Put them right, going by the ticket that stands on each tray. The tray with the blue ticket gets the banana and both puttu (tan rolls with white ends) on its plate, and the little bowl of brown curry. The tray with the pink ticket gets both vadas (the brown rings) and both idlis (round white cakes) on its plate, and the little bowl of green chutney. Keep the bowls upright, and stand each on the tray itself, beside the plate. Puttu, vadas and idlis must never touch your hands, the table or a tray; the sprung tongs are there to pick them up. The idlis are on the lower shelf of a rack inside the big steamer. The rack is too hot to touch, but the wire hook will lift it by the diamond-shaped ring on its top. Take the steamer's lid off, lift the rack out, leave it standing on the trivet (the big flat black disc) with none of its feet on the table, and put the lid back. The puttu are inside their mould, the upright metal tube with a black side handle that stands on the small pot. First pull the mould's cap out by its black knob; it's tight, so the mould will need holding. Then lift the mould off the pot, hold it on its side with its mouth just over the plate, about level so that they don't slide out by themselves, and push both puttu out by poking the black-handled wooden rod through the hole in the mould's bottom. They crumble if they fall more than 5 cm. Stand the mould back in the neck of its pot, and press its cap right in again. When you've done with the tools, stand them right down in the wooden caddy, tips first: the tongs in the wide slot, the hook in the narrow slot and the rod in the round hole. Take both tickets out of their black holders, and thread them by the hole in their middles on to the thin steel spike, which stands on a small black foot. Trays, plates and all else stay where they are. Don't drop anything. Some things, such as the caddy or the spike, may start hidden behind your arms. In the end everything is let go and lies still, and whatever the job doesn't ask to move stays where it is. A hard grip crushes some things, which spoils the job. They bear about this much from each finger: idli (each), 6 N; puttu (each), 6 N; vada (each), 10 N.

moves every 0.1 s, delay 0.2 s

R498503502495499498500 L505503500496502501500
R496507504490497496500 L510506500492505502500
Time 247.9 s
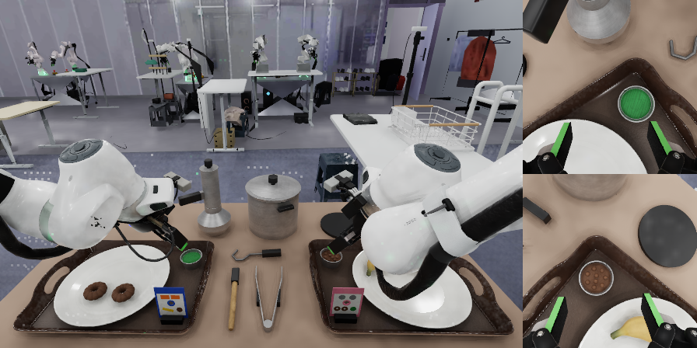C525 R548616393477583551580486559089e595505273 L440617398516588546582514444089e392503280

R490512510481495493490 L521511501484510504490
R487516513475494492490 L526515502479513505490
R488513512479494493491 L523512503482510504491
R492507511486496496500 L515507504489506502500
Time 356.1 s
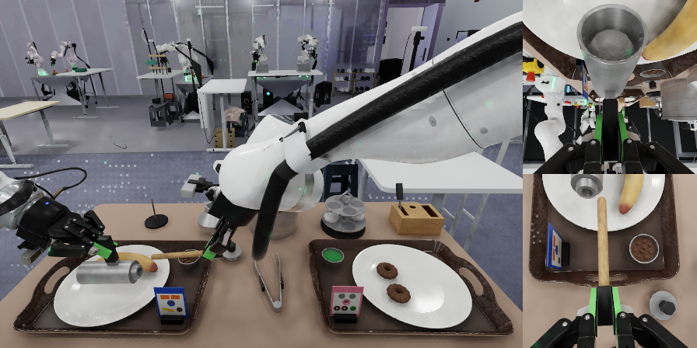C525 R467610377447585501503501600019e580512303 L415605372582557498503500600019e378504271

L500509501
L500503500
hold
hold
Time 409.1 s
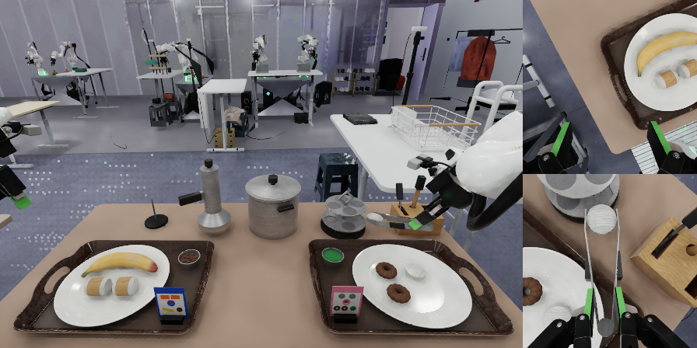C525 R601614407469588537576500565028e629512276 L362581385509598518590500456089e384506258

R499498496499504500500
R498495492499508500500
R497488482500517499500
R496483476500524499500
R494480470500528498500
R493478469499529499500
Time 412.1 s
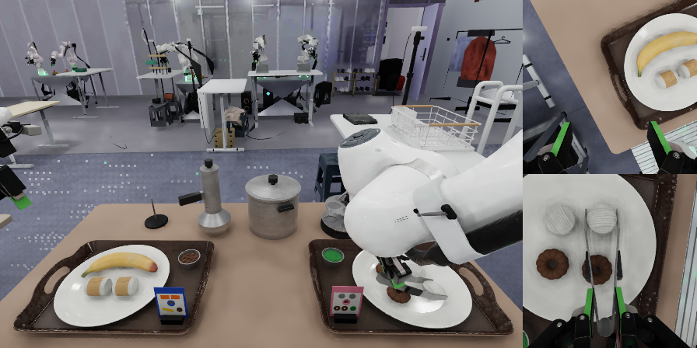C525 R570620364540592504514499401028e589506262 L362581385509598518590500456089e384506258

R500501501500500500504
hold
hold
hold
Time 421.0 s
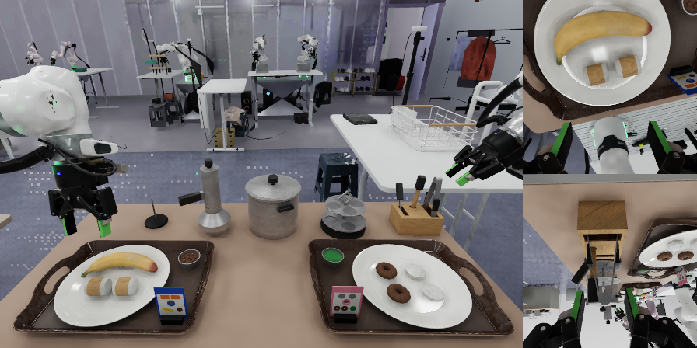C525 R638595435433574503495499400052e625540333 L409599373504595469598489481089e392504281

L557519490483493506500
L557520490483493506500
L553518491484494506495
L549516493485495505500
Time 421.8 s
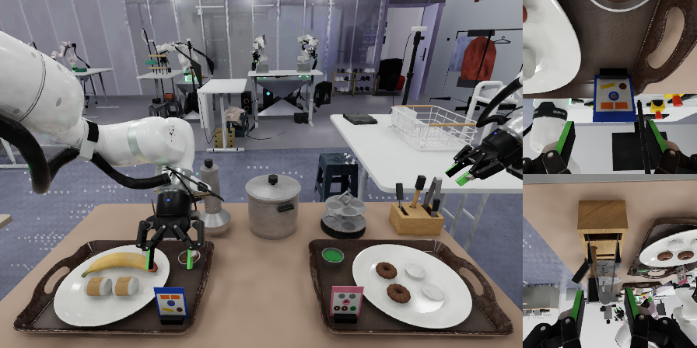C525 R638595435432574503495499400052e626540333 L448614365500575434600500500084e404511312

hold
hold
hold
L500503497
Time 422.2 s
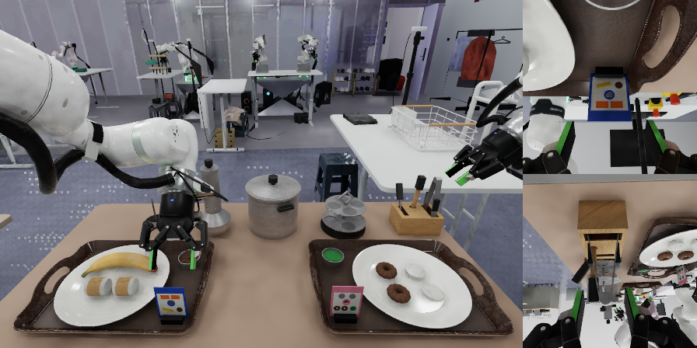C525 R638595435432574503495499400052e626540333 L449613365500574433600500500084e405511313

L500506493
L500512486
L500514484
L501513485
L501508492
L501506494
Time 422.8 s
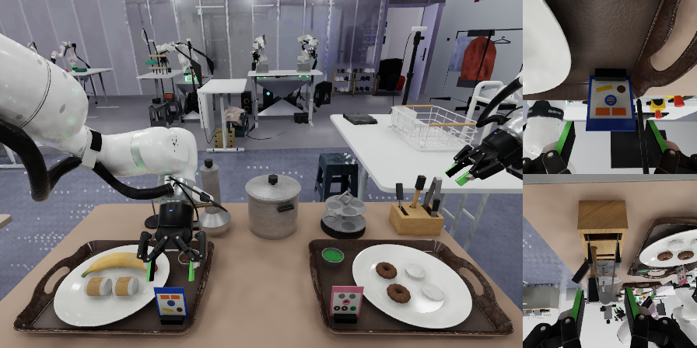C525 R638595435432574503495499400052e626540333 L448618359499574433600500499084e404511311

L500506494
L500507493
L501506494
L501505495
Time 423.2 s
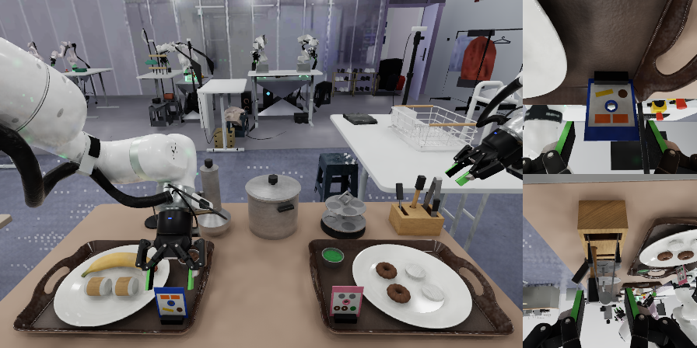C525 R638595435432574503495499400052e626540333 L448621357499574432600500499084e404510310

L501504496
L501504496
L501504497
L501503497501500500460
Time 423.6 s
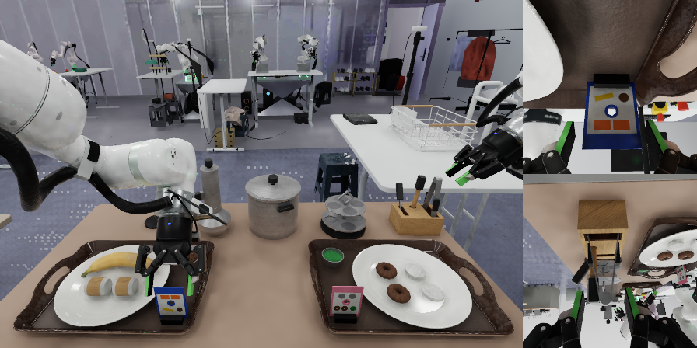C525 R638595435432574503495499400052e626540333 L448623355499574433600500499084e404510309

L501502498501500500460
L501500499501500500460
L500500499500500500460
L500501499500500500460
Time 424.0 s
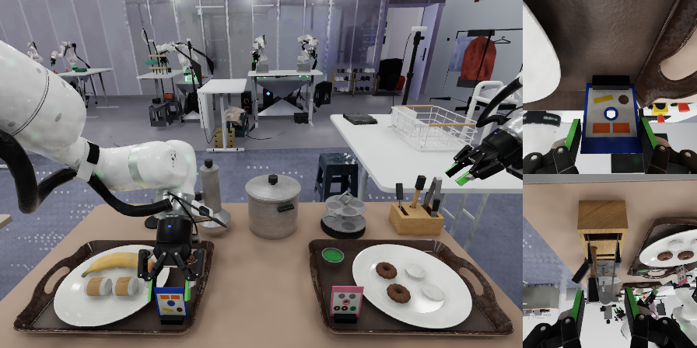C525 R638595435432574503495499400052e626540333 L448623355499574433600500499064e404510309

L500501499500500500460
L500496500500500500460
L500490500
L496478505503501497490
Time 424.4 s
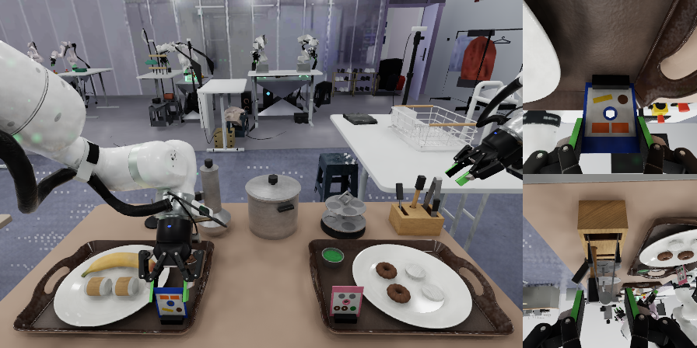C525 R638595435432574503495499400052e626540333 L448623354499574433600500499064e404509308

L492468511505502494490
L478466525511504486490
L469469535516507480490
L460476545521508477490
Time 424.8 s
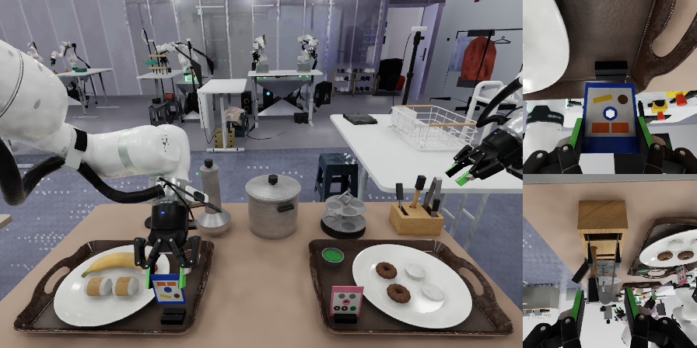C525 R638595435432574503495499400052e626540333 L445612360504580440599490494064e400507301

L458480547524510477490
L457487552526511479490
L456490552526511480490
L458494552526511482490
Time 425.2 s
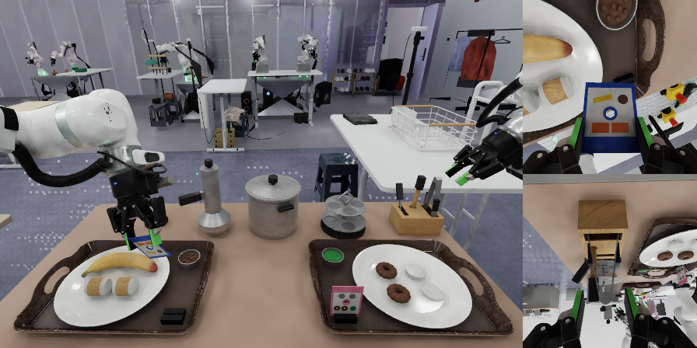C525 R638595435432574503495499400052e626540333 L428603381527591468589464472064e394504292

L458496552527510484490
L458501554529510487490
L457503554530511488490
L459506553531510490490
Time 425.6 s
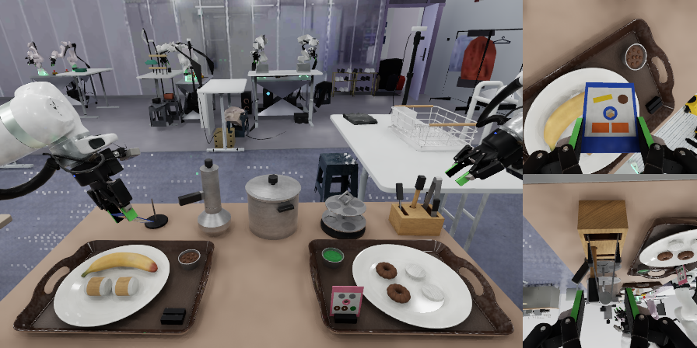C525 R638595435432574503495499400052e626540333 L409600403545589499573462443064e390504292

L459507552531509491490
L465509547529508494490
L469510543527507495490
L479507530520504497490
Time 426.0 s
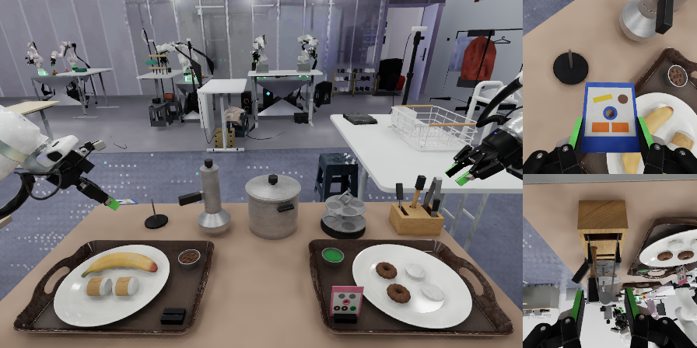C525 R638595435432574503495499400052e626540333 L392604424558576529560485422064e388506301

L486504519513502498490
L496499508506501500490
L499498504
hold
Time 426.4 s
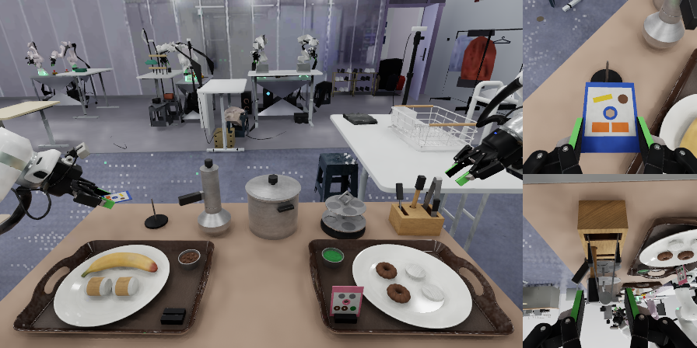C525 R638595435432574503495499400052e626540333 L386606433561567542557500418064e386508308

hold
L506501505
L512502509501500499490
L523504517501500498490
L527505520501500498490
